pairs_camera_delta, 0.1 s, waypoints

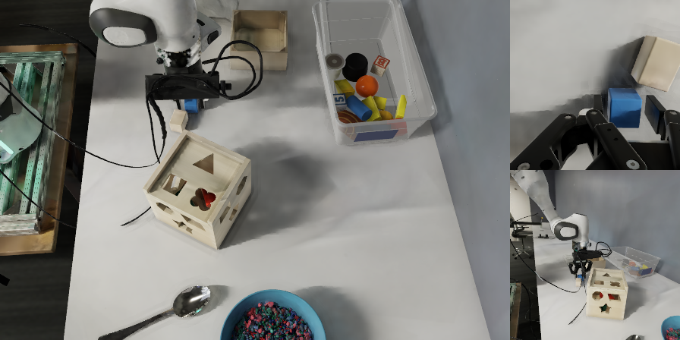R -143 -149 1049, 0 46 89, -100 5 -3, 47. Camera 884, 0 -46 -89

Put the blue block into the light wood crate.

position x=+2 y=+0 z=-2 rotation rx=-0.4 ry=-0.5 rz=-0.5 grip=+1
